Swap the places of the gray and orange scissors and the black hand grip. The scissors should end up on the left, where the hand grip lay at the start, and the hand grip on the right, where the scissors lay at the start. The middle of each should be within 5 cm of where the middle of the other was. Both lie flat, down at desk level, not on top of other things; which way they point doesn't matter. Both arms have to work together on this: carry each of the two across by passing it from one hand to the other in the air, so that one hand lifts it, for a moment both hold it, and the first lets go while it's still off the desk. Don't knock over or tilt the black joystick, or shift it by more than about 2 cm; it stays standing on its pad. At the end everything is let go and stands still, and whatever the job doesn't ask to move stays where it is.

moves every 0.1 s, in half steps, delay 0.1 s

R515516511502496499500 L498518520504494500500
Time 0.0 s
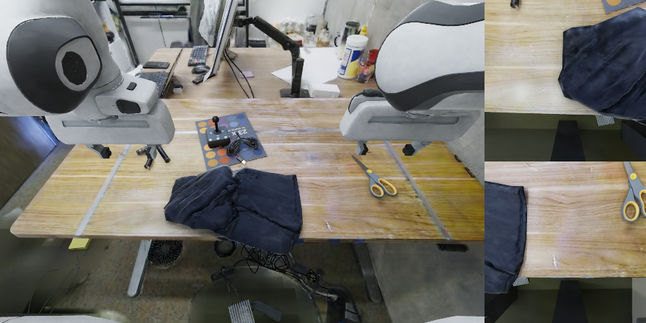C546 R569580329499600501600501496078e566496213 L442580329498600500600502499078e443496214

R530532520504494500500 L495536539506488499500
R557562537506488499500 L492568573513478499500
R581592548506484499500 L489600596513470501500
R596614557506480498500 L486622615515464500500
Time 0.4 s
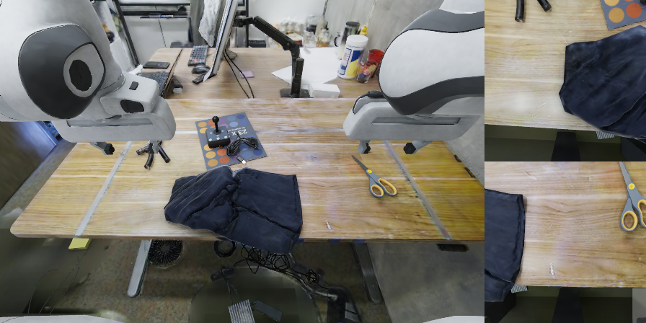C546 R573583332498600506600502499078e567495215 L442583336498600508600501504078e443495219

R603626563504480498500 L487634623513462501500
R604628566503478497500 L487638627512462503500
R603628569503478497500 L487634632513462505500
R605624573505478496500 L487628636514462507500
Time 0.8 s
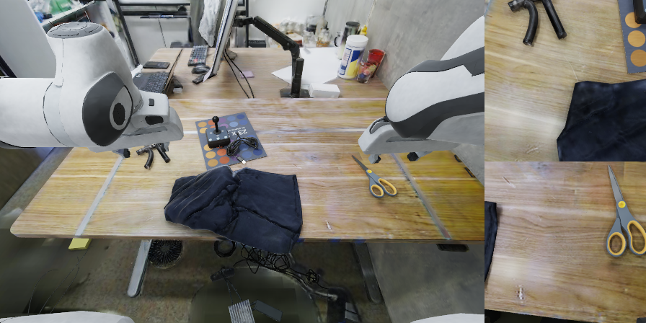C546 R589600341497599513599502510078e571491235 L439602354494598519597501525078e443490246

R602622576506478498500 L488628640516462506500
R599620579506478499500 L488628640517462504500
R597620580506478498500 L489628642519462503500
R586610574503480497500 L489618631517466504500
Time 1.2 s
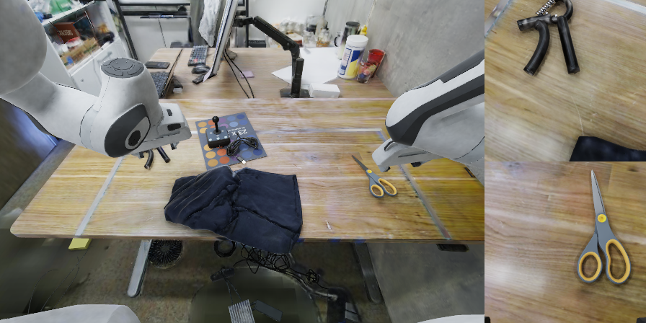C546 R604616349494598518598502520078e574491259 L437618372485595527590501544078e441495274

R577602567503482497500 L488610620515470504500
R561582557501486497500 L496588597511478506500
R550568546502488499500 L500570581509484507500
R533544532502492499500 L503544553506490504500
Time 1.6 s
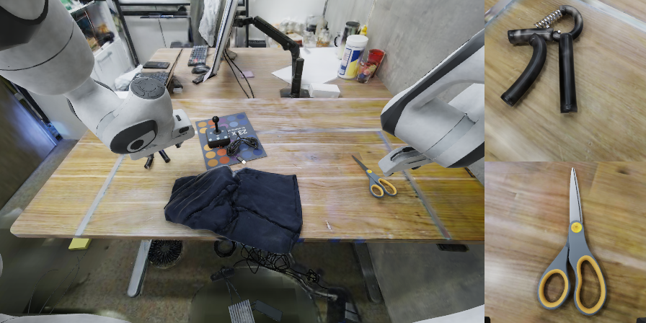C546 R613627356494598519596501527078e576496276 L435630385480593530584500555078e440503292

R518528521 L501526532505494502500
R507516512 L498512516
R501510508 L497508508
R501510506 L500506504
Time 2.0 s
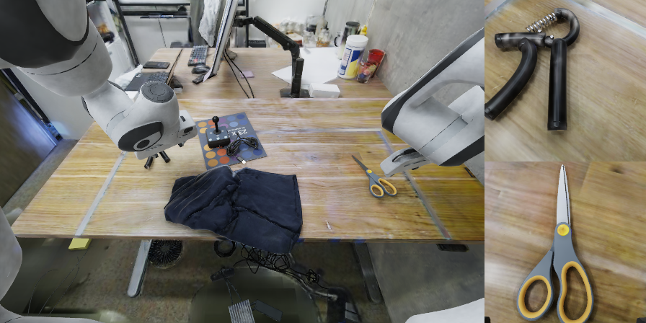C546 R616630359494598520596501529078e577499282 L435634390478593531582500558078e442507298

R502510504 L502508504
R502510504 L503508503
R502510504 L503508503
R502510504 L503508503
R502510504 L503508503
R502510504 L503508503
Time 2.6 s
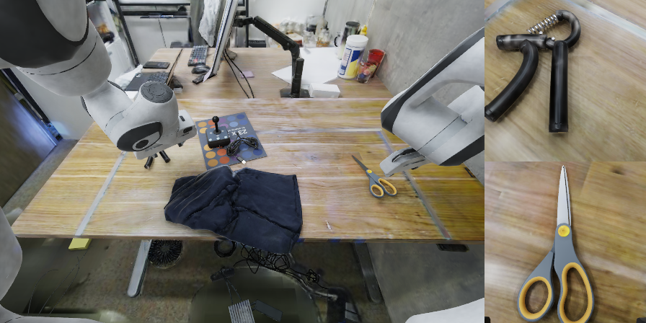C546 R616630359493598520596501529078e577499282 L435634390478592531582500558078e442507298

R503510503 L503508503
R503510503 L502506504
R503508503 L500504504
R503506503 L499502503
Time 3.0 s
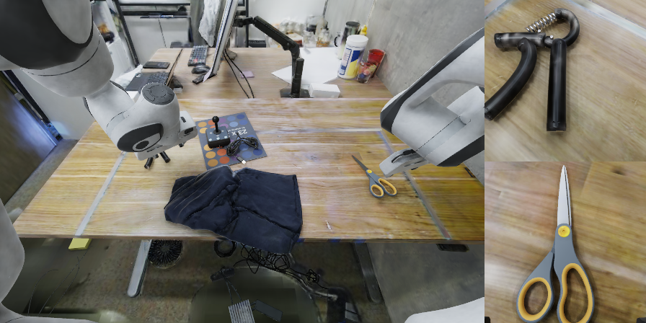C546 R616631359493598520595500530078e577499283 L435635390478592532582500558078e442507298

hold
hold
hold
hold
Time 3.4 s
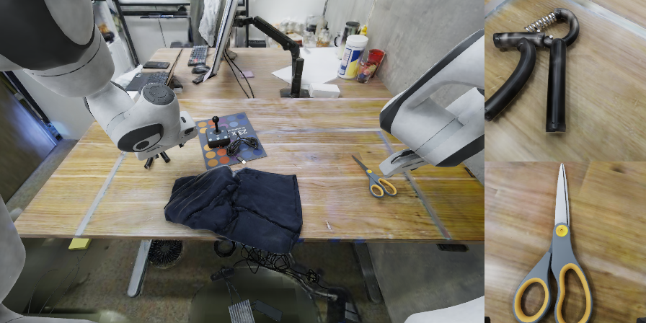C546 R616632360494598520595500530078e577500284 L435635390478592532582500558078e442508299

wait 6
R490510517500500500476 L488510512500500500473
R484522535500500500476 L475520524500500500473
R475548563500500500492 L464540537500500500488
R468570583499500498509 L454560546500502500509
R474590581 L459570541
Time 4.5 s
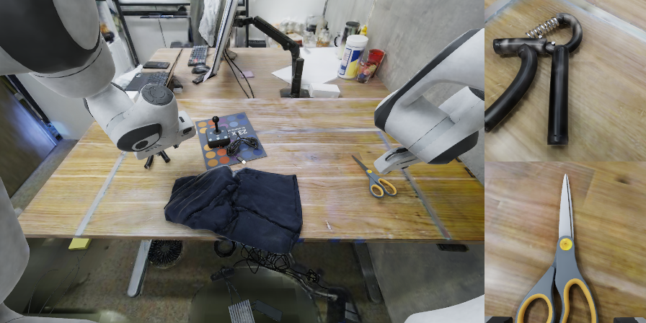C546 R613633364493598521595500530054e577502287 L432637393477592532581500559050e442510301

R482598569 L467574534
R492592547 L480566524
R501578532 L488554518
R507558521 L493538514
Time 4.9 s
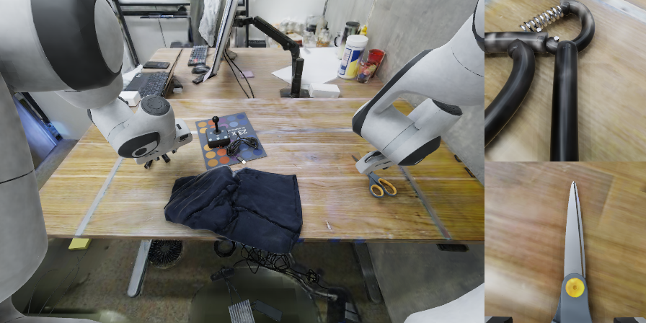C546 R609646373494598520595500530054e578510299 L428647397477592532581500558051e441518309

R507542517 L496528511
R506528513 L498520510
R503522512 L499516509
R502514510 L499510507
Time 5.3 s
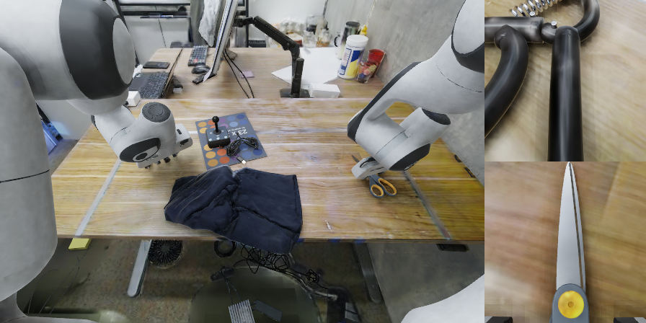C546 R609653374494598520595500530054e580515304 L427653398478592532582500557051e441522313

R501510508 L501504506
R503506507 L500500504
R502504506 L499498503
R502502506
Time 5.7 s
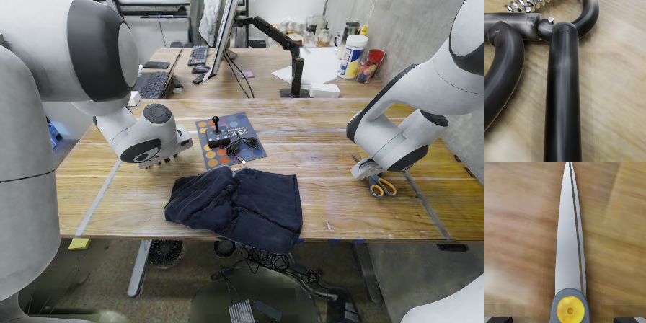C546 R609653375494598520595500530054e580516305 L427653398477592532582500557051e442523313

R502504506
R502504506
R502504506
R502504506
R502504506
R502504504
R502502504
R501502502
hold
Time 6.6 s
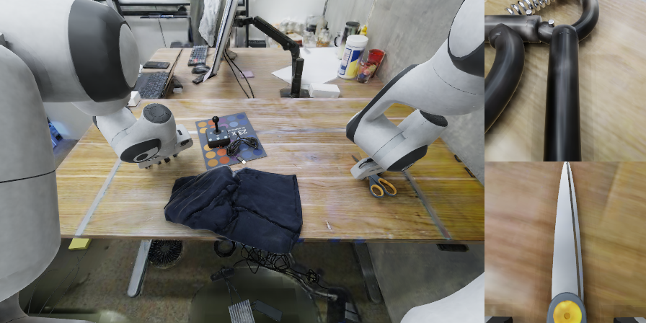C546 R609654375494598520595500530054e580517305 L427653398477592532582500557051e442523313

hold
hold
R500500500500500500460 L500500500500500500460
R500500500500500500460 L500500500500500500460
R500500500500500500464 L500500500500500500466
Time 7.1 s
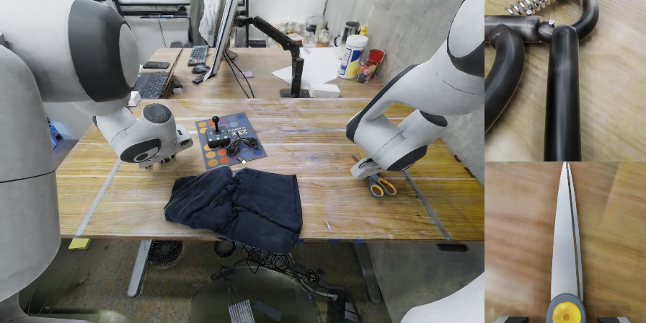C546 R609654376494598520595500530031e580517305 L427653398477592532582500557027e442523313

R499500498498500501476 L500500500500500500480
R499500498498500501476 L500500500500500500480
R499500498498500501476 L500500500500500500480
R499480498 L500480500
R499460498 L501460502
R497420499 L496424511500508500490
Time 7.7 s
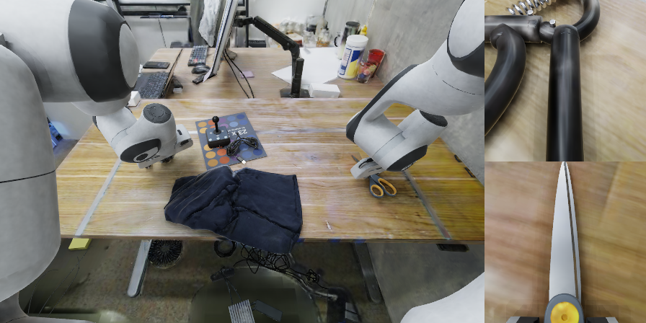C546 R610654376494598520595500530025e579516304 L427653398477592532582500557021e441522312

R492380497 L490388517500518500490
R466342493499492503490 L471390539498542501490
R440320482499486503490 L453406553496564502490
R402334468499476503490 L441440565496578500490
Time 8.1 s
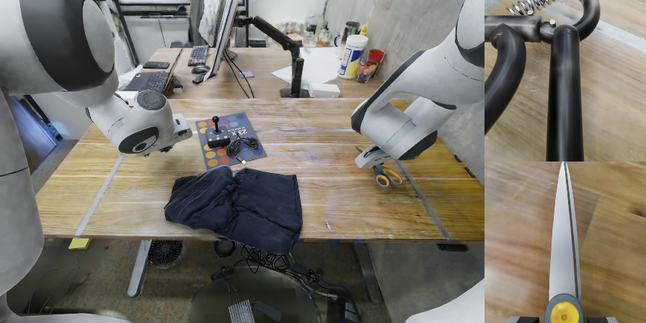C546 R610642379494598520594498533025e577511300 L427642404482591536589499546021e435519309

R373358457497468503490 L436470573496586500490
R350404449497460503490 L440488584497590499490
R343438448494456502490 L447500595498592496490
R342464450496452500490 L453506605498592494490
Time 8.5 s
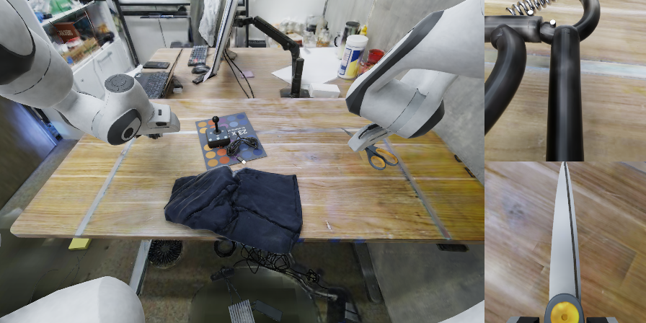C546 R593623379490597520587499550025e571500286 L417636413496592539600502505021e415522306

R345474453496450500490 L458508609499594494490
R349476456497448499490 L466528597501578491490
R351474457497446499490 L474550583502564490490
R356472457497446497490 L489562557502542490490
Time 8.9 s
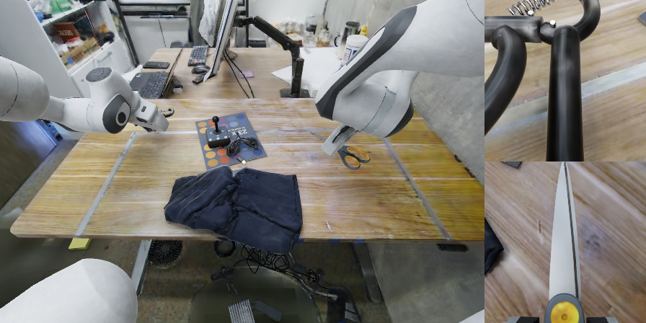C546 R565621377484597516569500572025e566497281 L408640426512593535591503459021e397539307

R356470459497446497490 L503564538502526490490
R359468460497446497490 L510546524501516493490
R360468462499444498490 L510528519502512495490
R360468467499444498490 L508508518503510497490
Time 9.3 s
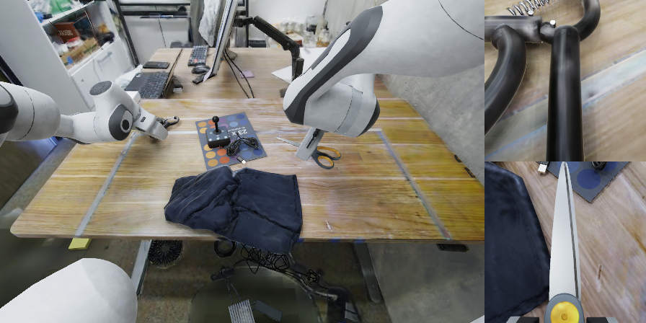C546 R544620374481598511550500587025e562497279 L408652429518593533588500452021e394551310

R361468470499446498490 L503498516504508498490
R367470474498448496490 L503496512502508499490
R375474477498450496490 L502494510501508497490
R397480483498456494490 L503496507501508497490
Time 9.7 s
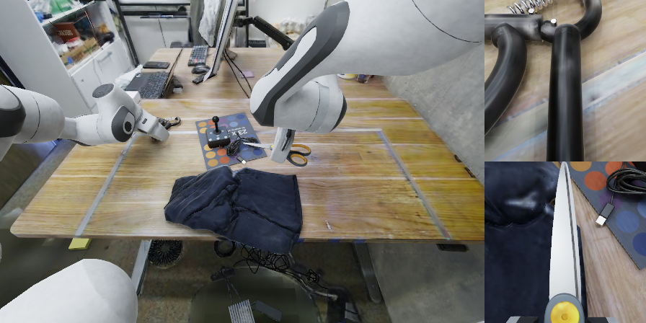C546 R521616371478597506524500597025e558497278 L408653430518592534588500452021e394553311

R415488489498464494490 L503496507501508497490
R439496494498472494490 L503494507501508497490
R455500496498476494490 L503494507501508497490
R475504498498484494490 L503496507501508497490
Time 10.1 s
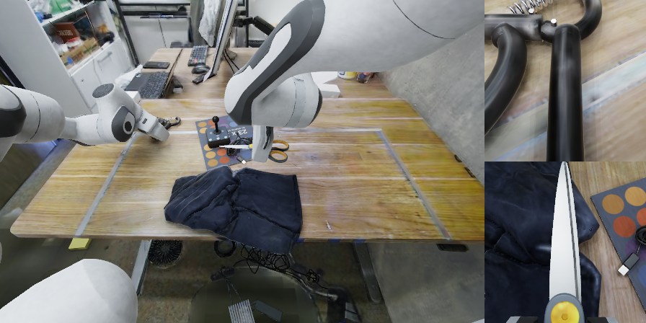C546 R506614369477597502505499600025e555497279 L408653430518592534588500452021e394553311

R490502498498490494490 L503496507501508497490
R500502496498494494490 L503494507501508497490
R504500494498496494490 L503494507501508497490
R504500494498496494490 L503494507501508497490
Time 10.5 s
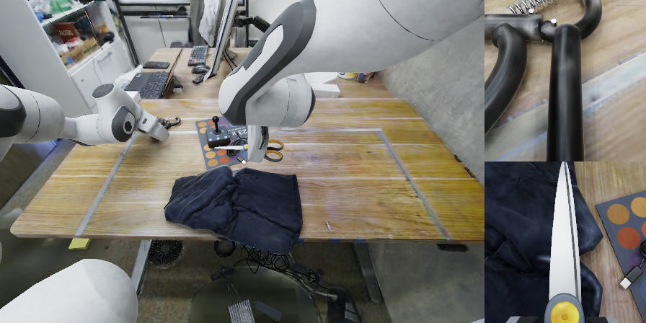C546 R504614369477597502503499600025e554498280 L408653430518592534588500452021e394553311

R504498494498496494490 L503494507501508497490
R504498494498496494490 L503496507501508497490
R504498494498496494490 L503496507501508497490
R504498494498496494490 L502496506501506497490
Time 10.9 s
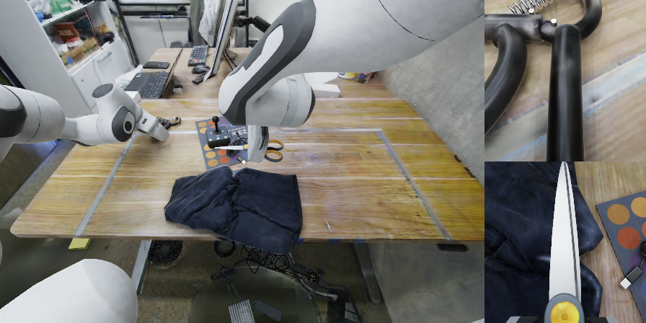C546 R504614369477597502503499600025e554498280 L408653431519592534587500451021e394554311

R504498494498498494490 L503496503
R505498496 L503496503
R505498496 L503496503
R503498497 L503496503
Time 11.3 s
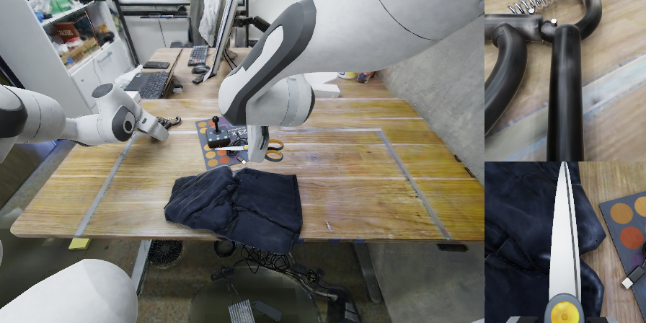C546 R504614369478598501501499600025e554498280 L408653431519592534587500451021e395554311

R503498497 L503496503
R503498497 L503496503
R503498497 L503496501
R503498497 L503496501
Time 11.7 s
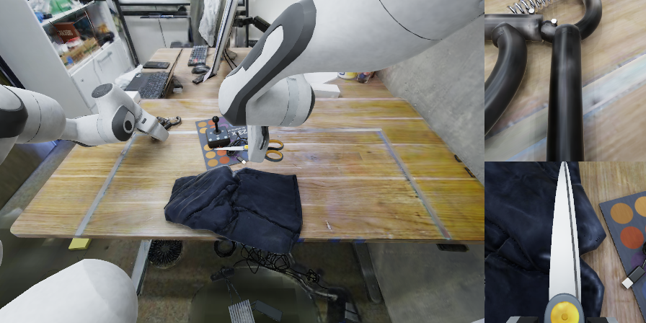C546 R504614369478598501500499600025e554498280 L408653431520592534586500449021e395554311

R504498498 L503496501
R504498498 L503496501
L502496499
L502496499
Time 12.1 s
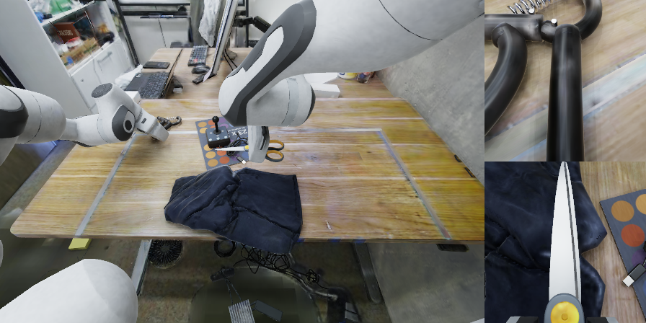C546 R505614369479598500501500600025e554498280 L408653431520592534586500449021e395554311

L502496499
L502496499
R499496498 L502494499500500500531
L502494499500500500531
L502494499500500500528
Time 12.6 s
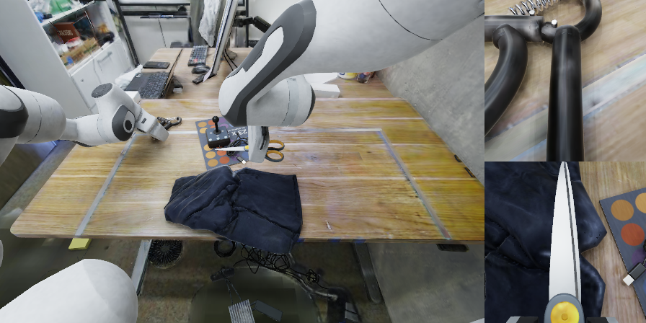C546 R505614369479598500502500600025e554498280 L408653431520592534586500449044e395554311

L501494497500500500507
L499466498
L499438498
L501388493
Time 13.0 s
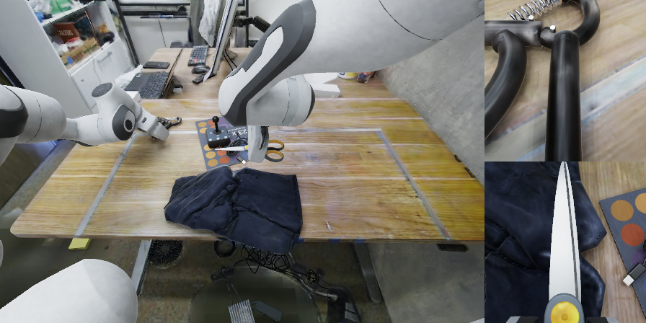C546 R505614369479598500502500600025e554498280 L409651432521591535586499449050e395552310

L500348485497504503500
L512326462497510503500
L528320438497516503500
L556348407499526503500
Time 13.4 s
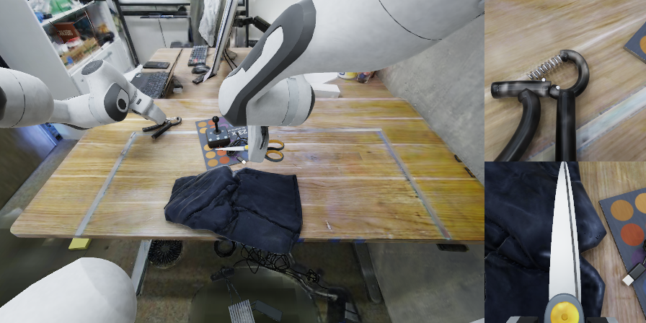C546 R505614369479598500502500600025e554498280 L411628435524590536584499446050e394543306

L575378385499534503500
L595420366499542503500
L604450357501546502500
L609472353501548502500
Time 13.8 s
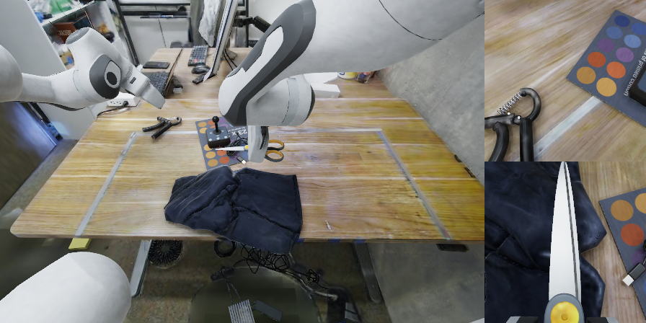C546 R505614369479598500502500600025e554498280 L425610423533588533572499431050e393529296

L611482352502548499500
L610486355502548499500
L609486358502548499500
L608488360503546501500
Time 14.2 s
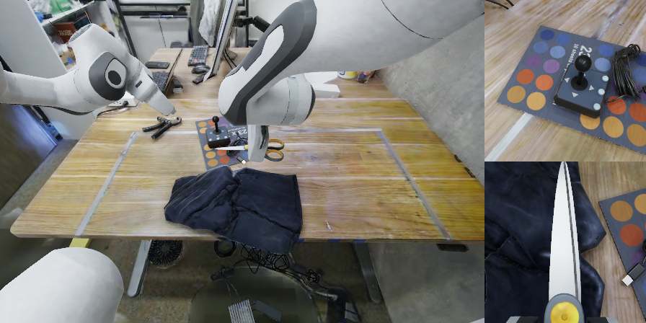C546 R505614369479598500502500600025e554498280 L441605409544586527554499416050e390524288

L608490360503548501500
L608492360500548500500
L608494360500548500500
L609496362497548499500
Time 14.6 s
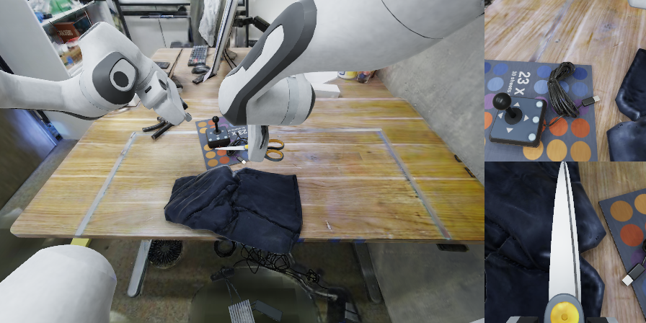C546 R505614369479598500502500600025e554498280 L460600393552584517530501405050e388521282

L612498365498548496500
L614526380496542495500
L614552395496536495500
L597578422496524495500
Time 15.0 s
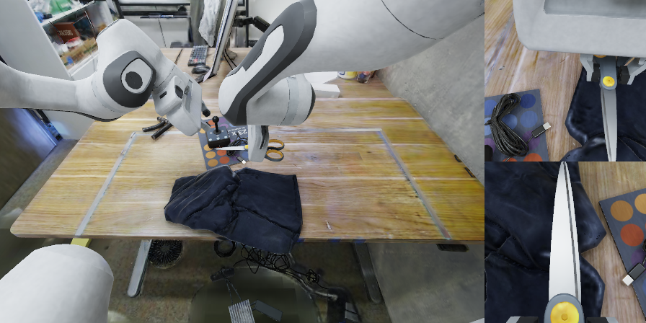C546 R505614369479598500502500600025e554498280 L477597377556583505507502400050e388520280

L584592447496514495500
L562590467497506497500
L546582476
L531564480
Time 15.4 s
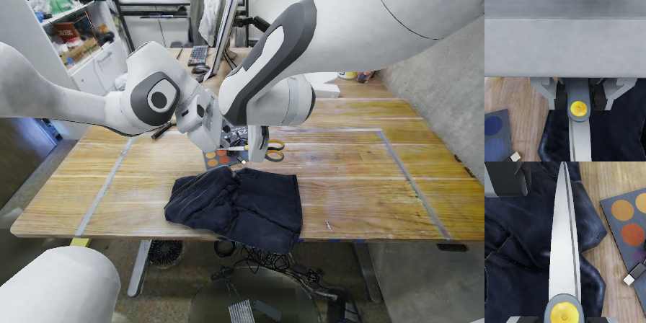C546 R505614369479598500502500600025e554498280 L490607371558582499499500400050e391522287

L521552482
L509538485
L503530488
L501524487
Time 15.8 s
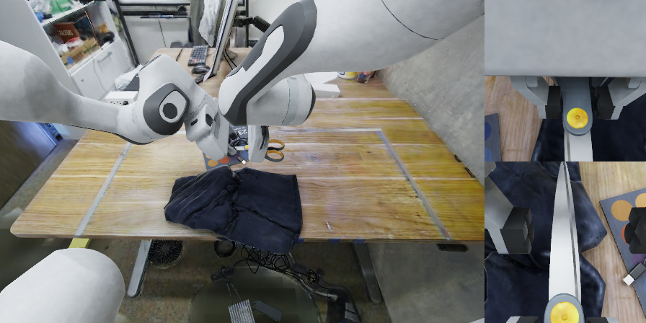C546 R505614369479598500502500600025e554498279 L493612371559581498499499400050e393523291

L499522487
L499522487
L499522487
L499522487
L501518487
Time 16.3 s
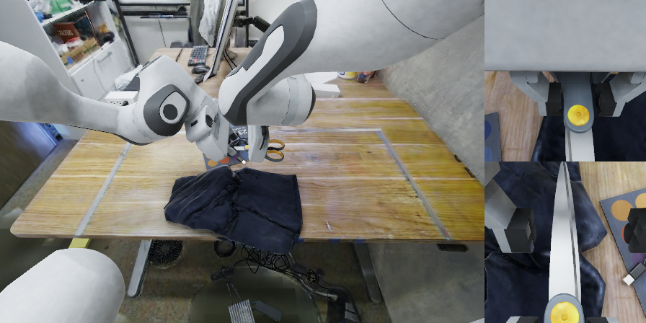C546 R505614369479598500502500600025e554498279 L493613371558582499498500400050e393523292

L505514487
L504506489
L503502492
L501502493
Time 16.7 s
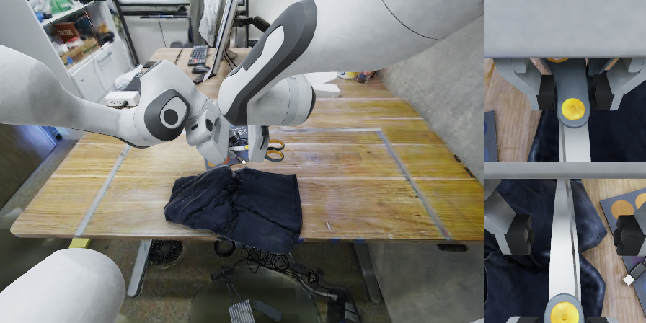C546 R505614369479598500502500600025e554498279 L493614370558581498497500400050e393524292

L501502493
L501502493
L501502493
L501502493
L500500496
L500500496
hold
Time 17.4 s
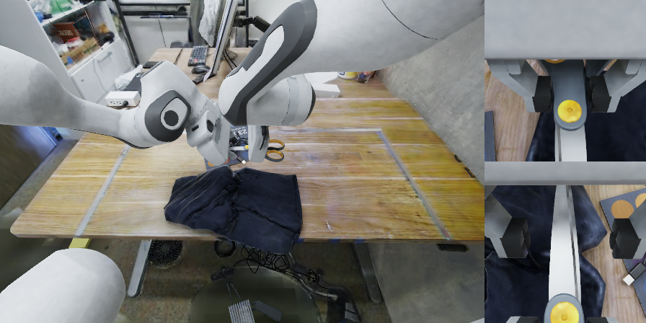C546 R505614369479598500502500600025e554498279 L493615369558582499498500400050e393524292

hold
hold
L497498499501498502460
L497498499501498502460
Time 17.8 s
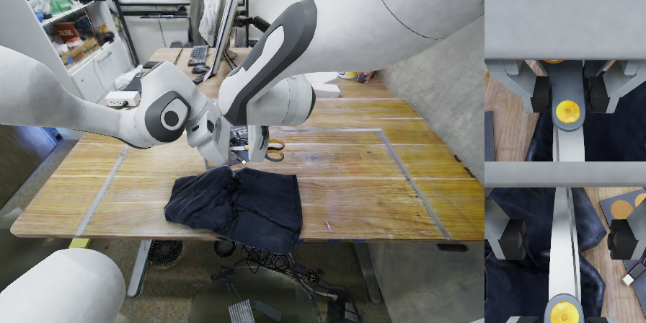C546 R505614369479598500502500600025e554498279 L493615369558582499498500400042e393524292

L497500499501498502466
L496498502501500502485
L494498502501500502485
L494498502501500502485
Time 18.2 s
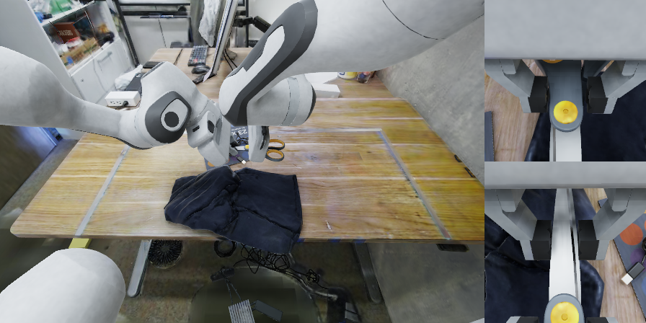C546 R505614369479598501502499600025e554498279 L494615369558581499499500400016e393524292

L494498502
L494498502
L494498502
L494498502
L494498502
L494498502
R499502498498498501529 L494498502
R499500498498498501529 L494498502
R499500498498498501528 L494498502
R500500500498498501507
R507470501
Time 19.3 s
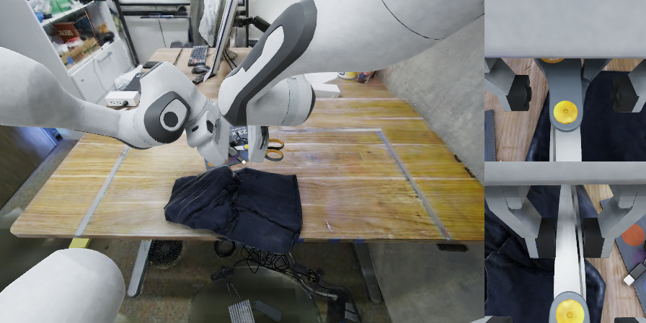C546 R505614368479598500502500600055e554498279 L493615369558582499499500400016e393524292

R516440502
R537400506499500509500
R558372512501500517500
R571384518501500528524 L483500505501498502490
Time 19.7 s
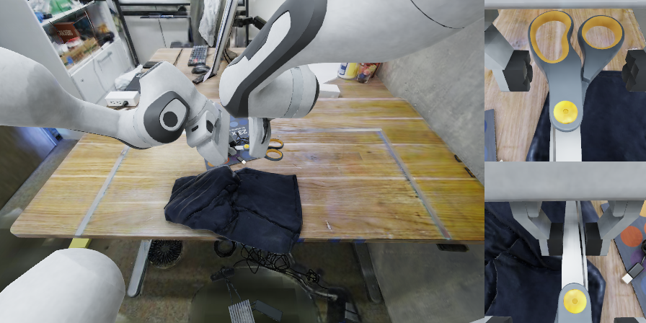C546 R507605368478597500502501600055e556495274 L493615369558582500499500400016e393524291

R575408518502500536524 L462502512
R565444516502498534512 L426504525499492503490
R553472512502498530500 L396508536499490503490
R531492506500498520500 L366510547498488501490
